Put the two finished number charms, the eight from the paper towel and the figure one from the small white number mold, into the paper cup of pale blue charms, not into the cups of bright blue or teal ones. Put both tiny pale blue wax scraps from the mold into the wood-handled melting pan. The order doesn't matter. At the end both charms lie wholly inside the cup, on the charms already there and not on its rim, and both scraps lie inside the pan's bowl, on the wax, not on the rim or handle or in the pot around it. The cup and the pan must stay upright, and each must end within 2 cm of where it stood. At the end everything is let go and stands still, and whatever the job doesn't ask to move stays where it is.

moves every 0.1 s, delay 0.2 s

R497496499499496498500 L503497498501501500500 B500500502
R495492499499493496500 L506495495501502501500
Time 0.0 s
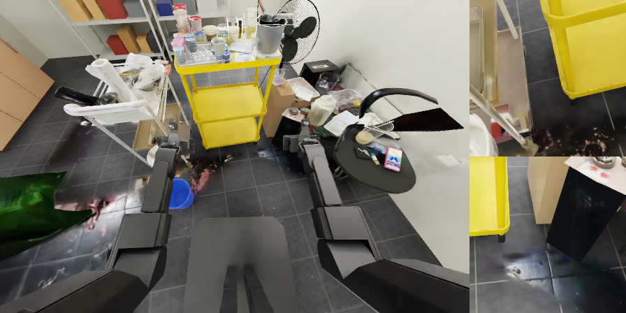C561 R575628348510555583599484499100e582603231 L438629344490555583598517500099e433603227

R491481500500487492500 L513490491502503502500
R487476498499481490500 L518488487503504503500
R484469498498476487460 L525484483504505503500
R482464498498474485460 L531479481504506503500
R479458501500472485460 L537475478505508502500
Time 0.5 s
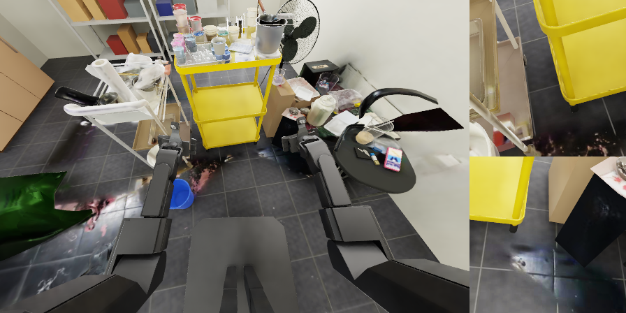C561 R568623344493562578590471531075e593599234 L444623340491551586597523496099e434604222

R478454503501472486472 L539472477506508503500
R479457501499473485487 L538472476506508504500
R480459501499473485500 L541471477507509502500
R479460501499472486500 L538471477507508503500
R480461500499472486500 L537472476506508504500
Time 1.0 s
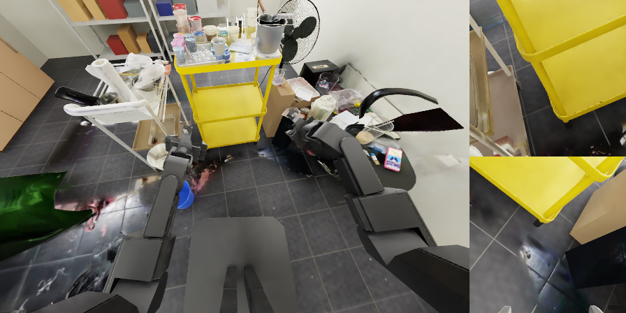C561 R556606342472571565555456571035e608587247 L460610330499542591594532487099e436604214

R481462500499473485500 L539471476506508503500
R481463500499473485500 L538471476506508503500
R481465501499473485500 L538471475506508502500
R483467501498474485500 L537471475506508502500
R485470502496475485500 L537472475505508503500
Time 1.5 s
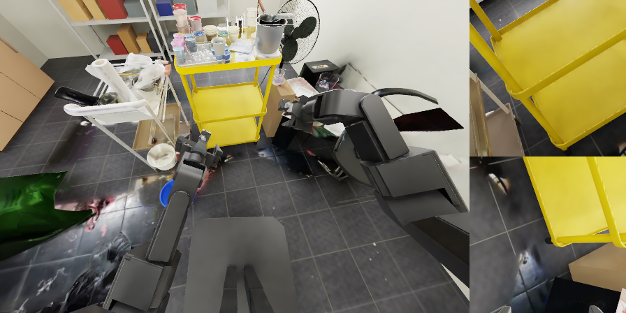C561 R545589339462580547505452587035e614571267 L476598321506533594589541480099e439604209

R486471503496475484500 L537471476505508503500
R487471504497475484500 L537471476506509502500
R486472503497475484500e492424546 L537471476506508503500
R484472502496475484500e484419543 L536472475505508503500
R486469501496474483500 L537471476505508501500
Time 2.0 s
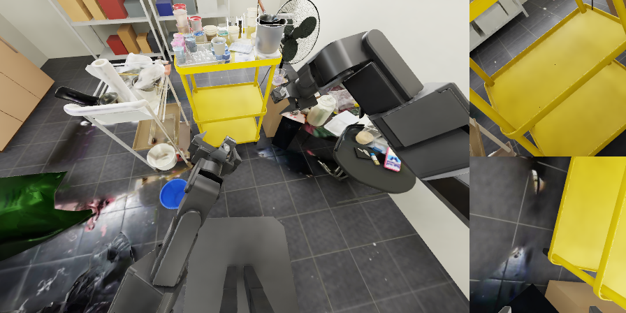C561 R535574337466591523452462579035e610544290 L493585310516525595581552473099e442605207

R482470503497475484500 L532472478506507502500
R480472502496475484500 L532475479505507502500
R485471505499478484500 L527478481503506502500
R488463500499477485500e454402503 L524480483503506501500
R486470496500478487500e457428498 L518481488504504500500e505502511
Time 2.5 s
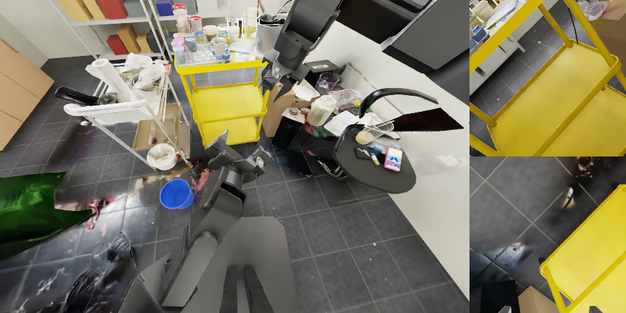C561 R525559336485599503413486547035e593503304 L509573299527519594573560467099e448606209

R487482490499481488500 L516485490503503500500e503502513
R495493495499488491500 L512487494504503501500
R500492499501492493500e475462489 L508490495502503501500
R502493502502496496500e485474491 L503494498
R504496500501499496500 L501494500
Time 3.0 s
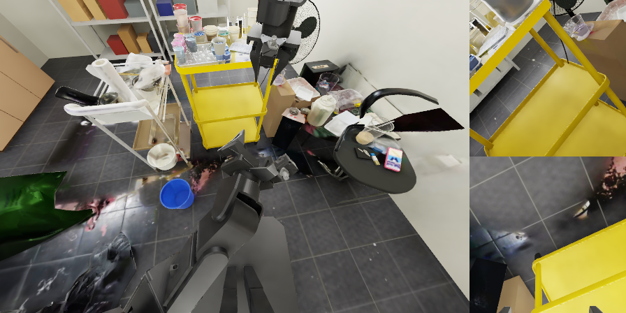C561 R520552334496600499403496524035e579478303 L515569296531517594571562465099e450606212

R501500499 L501496500
R501501499 L501497500
R501501499 L501497500
L500497500
L500496500
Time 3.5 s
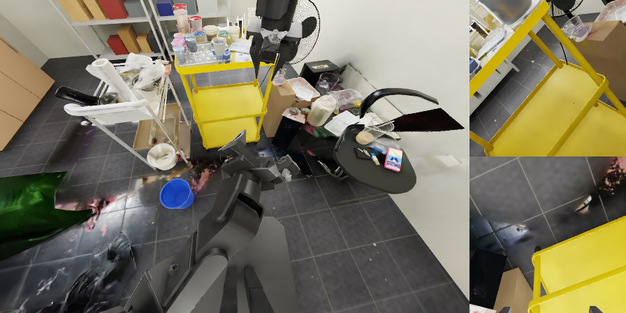C561 R520550334498600500403499524035e577473301 L516568295531517594570562465099e450606212

L500497501
L501498501
hold
hold
hold
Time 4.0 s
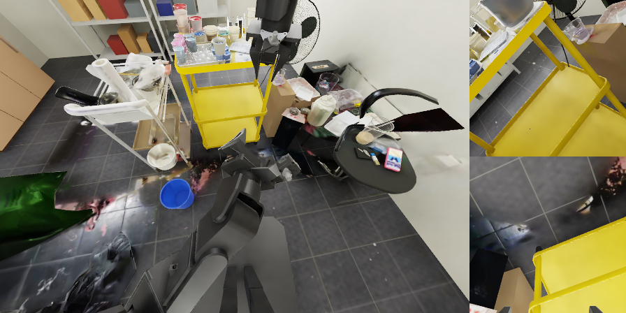C561 R520551334499600500403499523035e576473301 L516567296531516594571562466099e450606213

hold
B505501500
B510501500
B515502500
B519502500
B520503500
B521503500
B521503500
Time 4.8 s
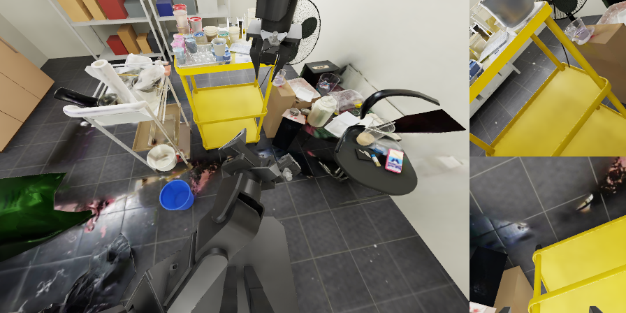C561 R519554338499600500403499523035e575476304 L514570299531516594571562466099e449609216

B521503500
B520503500
B520504500
B520504500
B520504500
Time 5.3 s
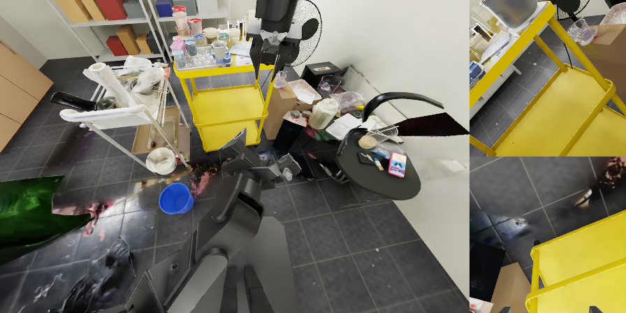C561 R514552337499600500403499522035e570474305 L510568299531516594571562467099e445608216

B520504500
B521503500
B521503500
B521503500
B521503500
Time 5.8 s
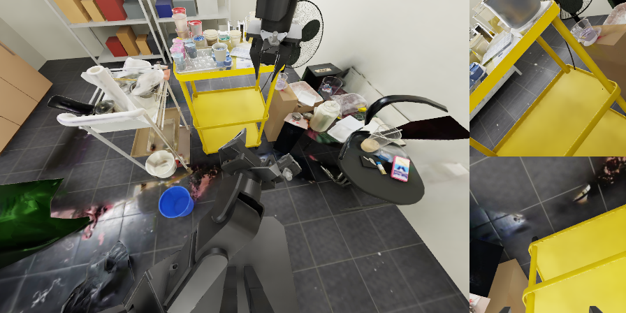C561 R520550337499600500403499523035e576472304 L515566298531516594571562466099e451606215

B520504500
B520504500
B520504500
B520504500
B520503500
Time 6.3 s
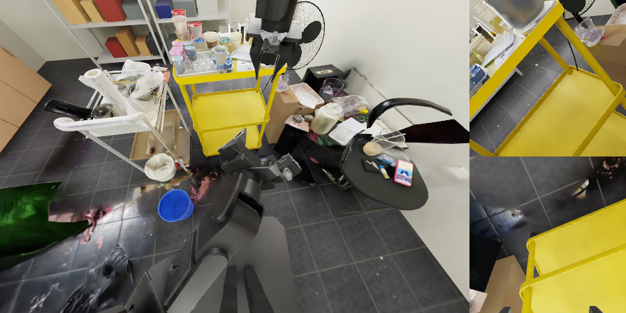C561 R519554338499600500403499523035e575476305 L515570300531516594571562466099e450609217

B520503500
B520503500
B520504500
B521504500
B521504500
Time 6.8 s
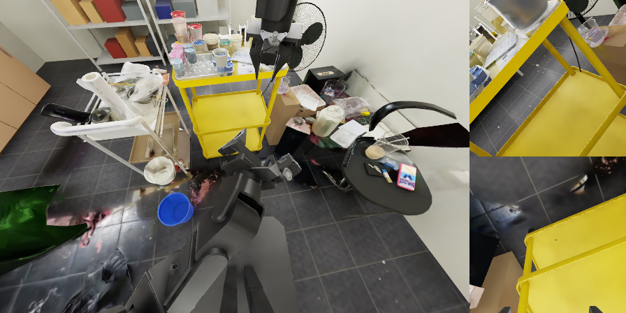C562 R515552339499600500403499523035e571475306 L511568301531516594571562466099e446608218

B521504500
B521503500
B520503500
B520503500
B520504500
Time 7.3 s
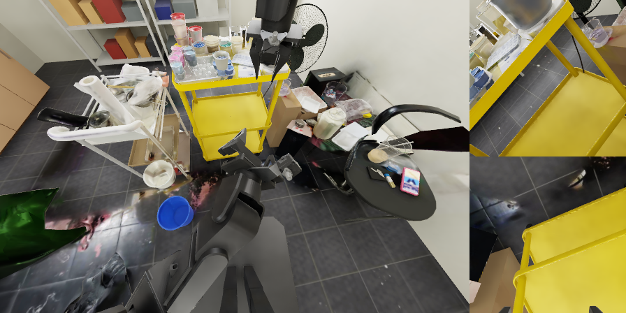C561 R520554337499600500403499523035e575476304 L515570299531516594571562466099e450610216

B520504500
B520504500
B520504500
B520503500
B520503500
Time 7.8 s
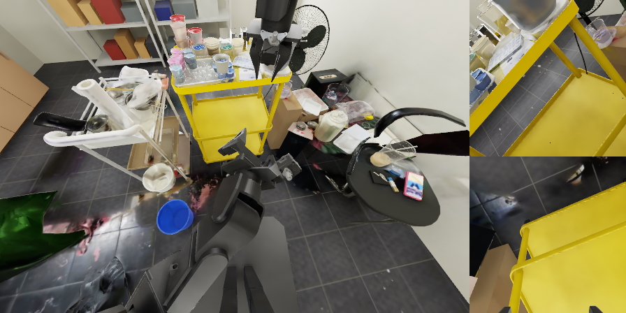C562 R520554336499600500403499523035e576476303 L515570298531516594571562466099e450609215

B521503500
B521504500
B521504500
B521504500
B520504500
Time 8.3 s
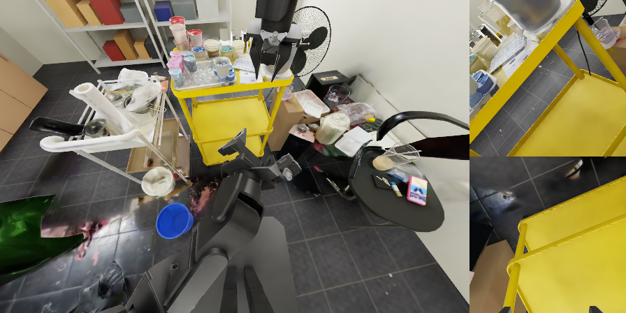C562 R518553336499600500403499523035e574475303 L514569298531516594571562466099e449608215

B520503500
B520503500
B520503500
B520504500
B521504500
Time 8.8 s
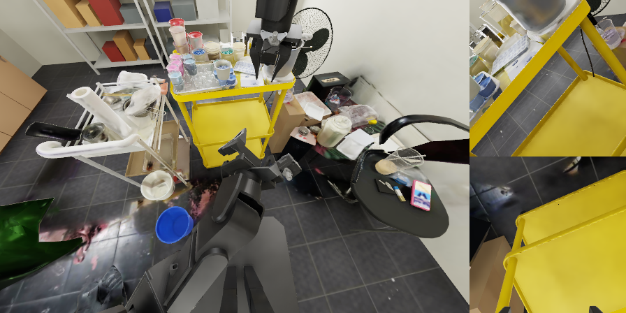C561 R517554339499600500402499522035e574476306 L513570300530516594571562467099e449610217

B521504500
B521504500
B521503500
B520503500
B520503500
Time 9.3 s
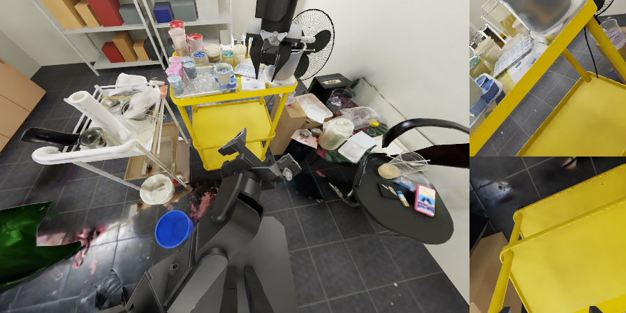C562 R521553336499600500403499524035e576475303 L516569298532516594571562466099e450609215

B520503500
B520504500
B520504500
B520504500
B520504500
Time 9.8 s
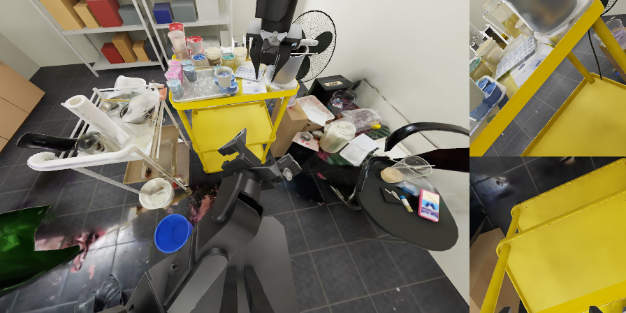C561 R519553337499600500403499523035e575475304 L515569299531516594571562466099e449608216

B521503500
B521503500
B521503500
B521504500
B520504500
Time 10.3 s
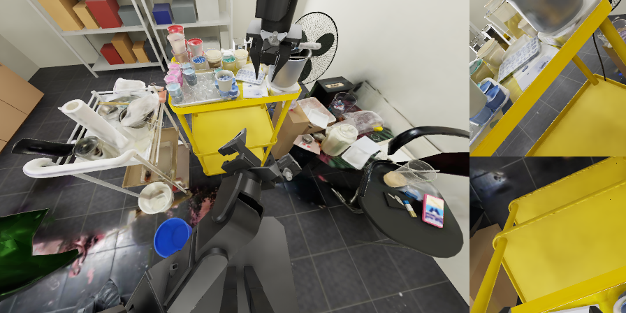C561 R520553336499600500403499524035e576475302 L515569297532516593570562465099e449609215

B520504500
B520504500
B520503500
B520503500
B520503500
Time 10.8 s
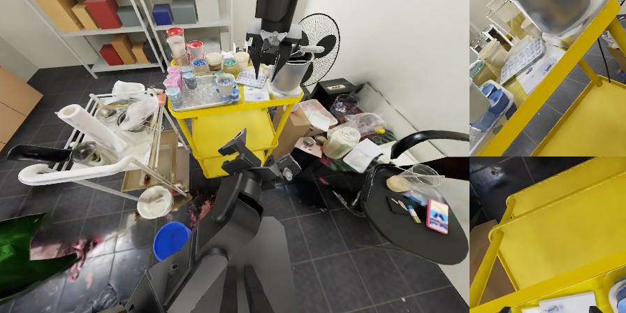C562 R519553336499600500403499524035e575476302 L514569298532516593570562465099e448609215

B520504500
B520504500
B521504500
B521504500
B521503500
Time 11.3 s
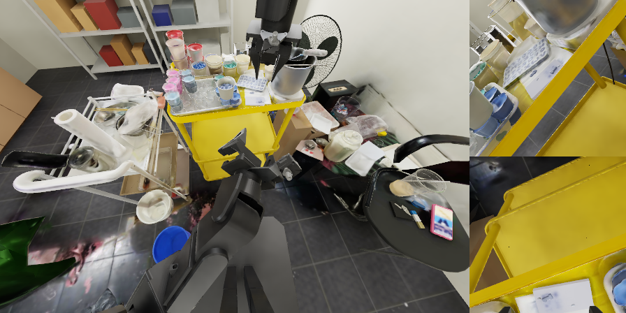C561 R519554339499600500403499523035e575476306 L515570300531516594571562466099e450610217

B521503500
B520503500
B520504500
B520504500
B520504500
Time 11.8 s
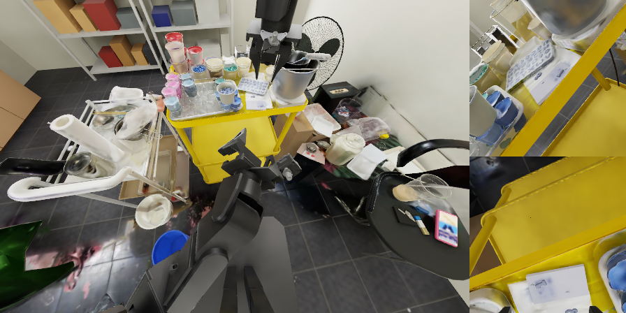C561 R517553339499600500403499522035e573476306 L513570300531516594571562467099e448609217

B520504500
B520503500
B520503500
B521503500
B521504500
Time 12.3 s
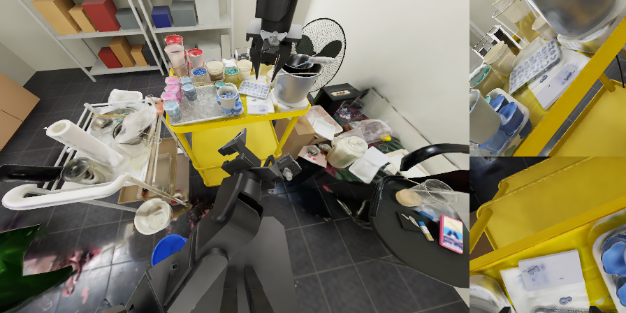C561 R521554339499600500403499523035e577476306 L517570300531516594571562466099e452610218

B521504500
B521504500
B520504500
B520503500
B520503500
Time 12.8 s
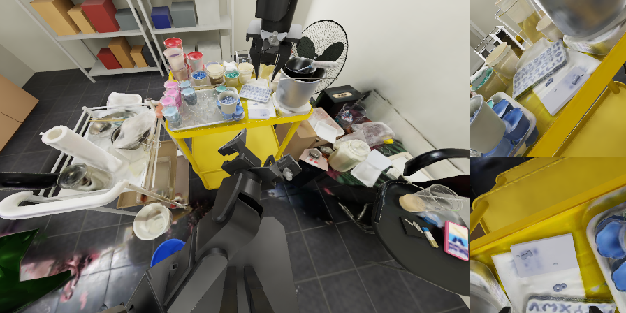C562 R515556337499600500402499521035e571478305 L511572298530516594571562467099e447611214

B520503500
B520504500
B520504500
B520504500
B520504500
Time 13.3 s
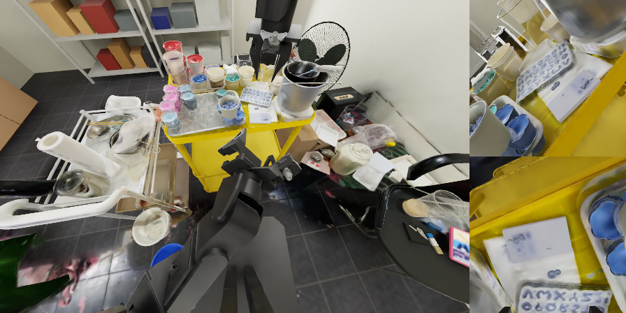C562 R518553337499600500402499522035e574475304 L514569298530516594571562467099e450608214

B521503500
B521503500
B521503500
B521503500
B515503500
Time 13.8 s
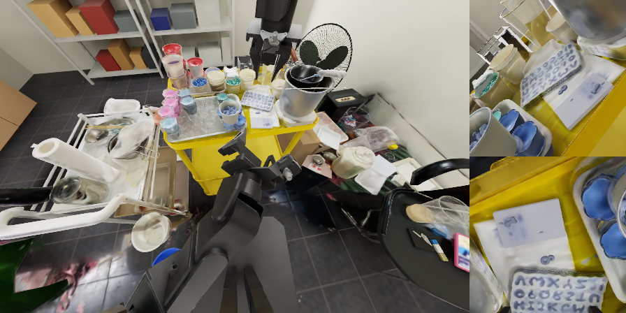C562 R519552335499600500403499523035e575474302 L514568297531516594571562466099e449608213

B510503500
B505502500
hold
hold
hold
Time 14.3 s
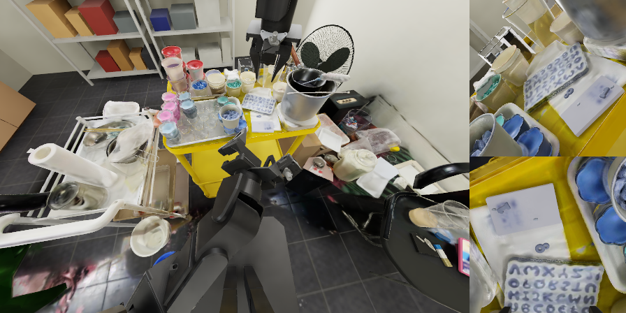C561 R520555332499600500403499522035e576478300 L516571294530516594571562467099e451610210

R501508499501504499488
R502515498501508499488
R500531493499513501494e508531513
R505540496501520500500e501517508
R514542503504524498500
R520545503505525495500
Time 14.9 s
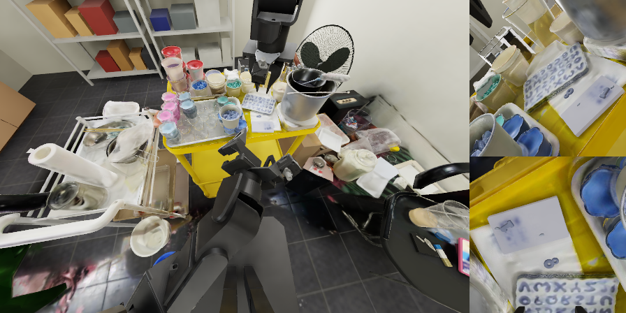C561 R520568329501600504409500542022e576485303 L516571294530516594571562467099e451610210

R520540499504521495500
R516535497503517495500e505519506
R512535491501516497500e512530508
R509542490500517500500
R514535491499516500500
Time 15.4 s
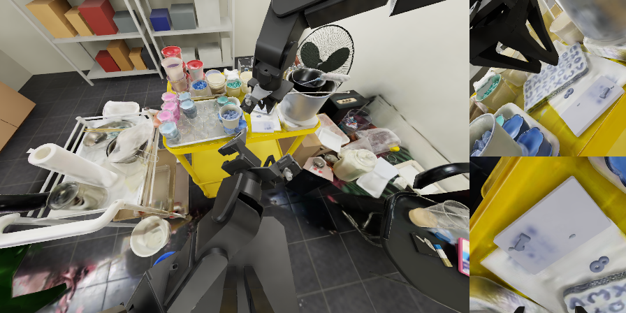C561 R526586331510599511432499573022e576491306 L516571294530516594571562467099e451610210

R514529494499514500500e522534503
R512520496498510501500e527534501
R506516496496509505500
R503503502499505503500
R500496506501503502500
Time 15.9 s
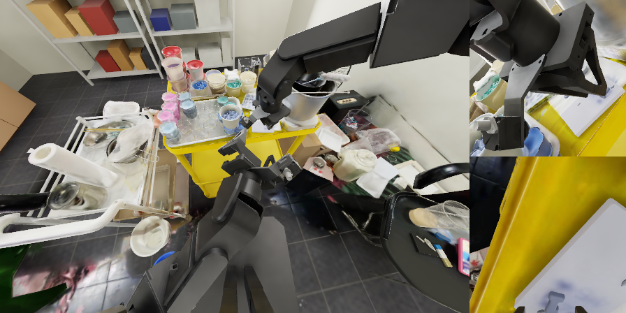C561 R532598329513599508445501583022e582503308 L516571294531516594571562467099e451610210

R502498504
R502498503
R502498503
R502498503
R501499502
R500499502
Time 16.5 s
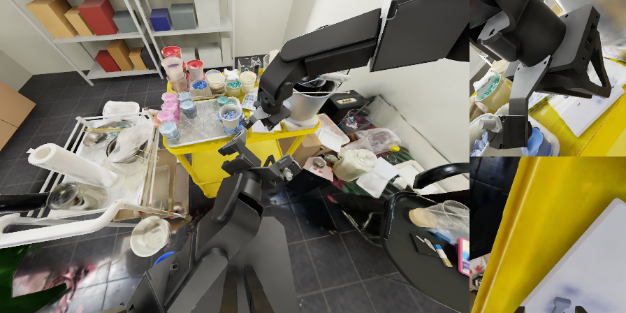C561 R532598329512599508446499584022e583504308 L516571294530516594571562467099e451610210

hold
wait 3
R501501502
R503503504
R503503504
R502503503e508514499
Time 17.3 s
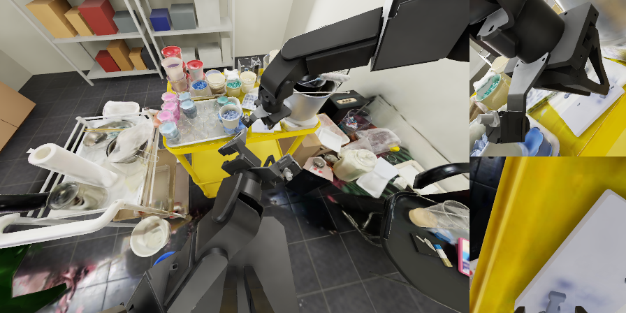C561 R532597330511599508447499585022e584505307 L516571294530516594571562467099e451610210

R501504501e509516499
R500508499
R502505500
R501503501
R501504500
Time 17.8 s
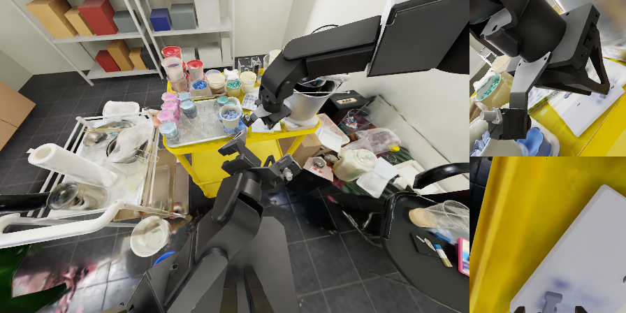C561 R532598331511599508448499585022e586509307 L516571294530516594571562467099e451610210

R501504500
R501504500
R501504500e503509500
R501505500e504510500
R500506498
R501505500
R500504502
R500505501
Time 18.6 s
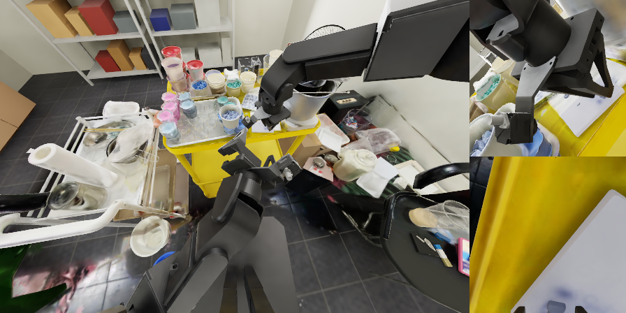C561 R532600331511599508447499585022e587511307 L516571294530516594571562467099e451610210

R500504500
R500502500
hold
hold
hold
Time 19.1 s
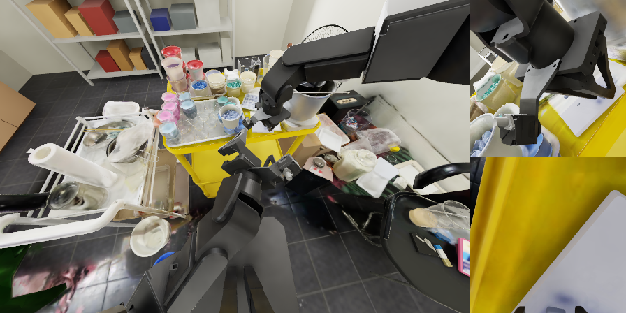C561 R533601331511599508447499585022e587512308 L516571294530516594571562467099e451610210

hold
hold
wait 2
R501500497500500500489
R504500494500500500489
R503500493499500501490
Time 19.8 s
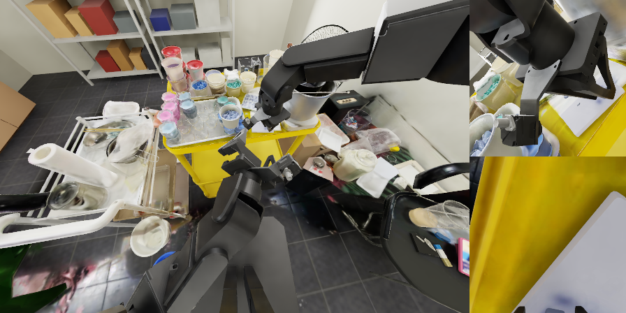C561 R533601331511599508447499585018e587512307 L516571294530516594571562467099e451610210

R502501493
R499500495
R498500495
R498501495
R498496495
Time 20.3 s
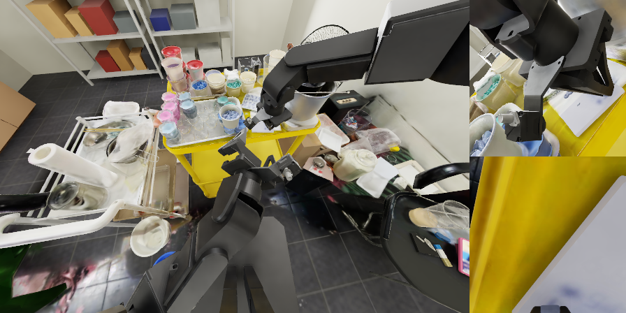C561 R534601331511599508448499586008e588512307 L516571294530516594571562467099e451610210

R499492495
R499486497
R499482499
R499485502
R500492501
R501496499
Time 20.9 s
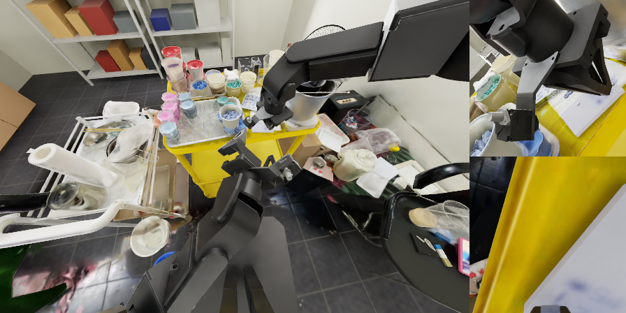C561 R533598330511599508448499585008e588510307 L516571294530516594571562467099e451610210

R501496500
R501496500
R500496500
R500496500
R500498501
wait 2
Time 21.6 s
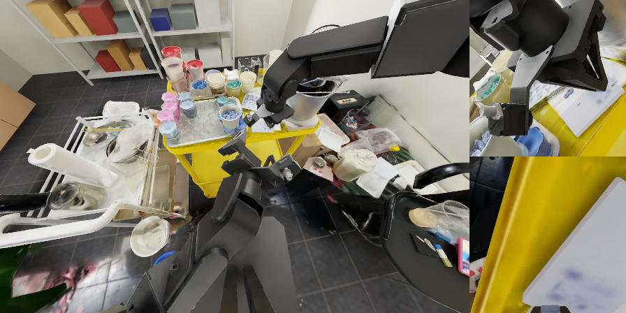C561 R533597330511599508448499585008e588509307 L516571294530516594571562467099e451610210

hold
R494496497500499499500
R487493494
R480485494501496500500
R474480492500493501500
R470471495499493502500
R468466499498494503500
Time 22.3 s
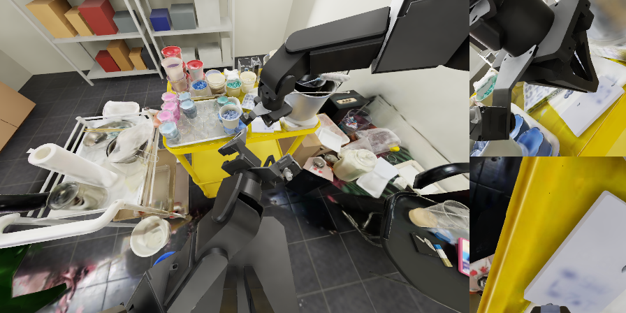C561 R527590327510599506445500584008e584504307 L516571294530516594571562467099e451610210

R466464504499495504500
R467466508500497503500
R470474509500498502500
R471481509500498502500e478495503
R467493507499498503500e476505506
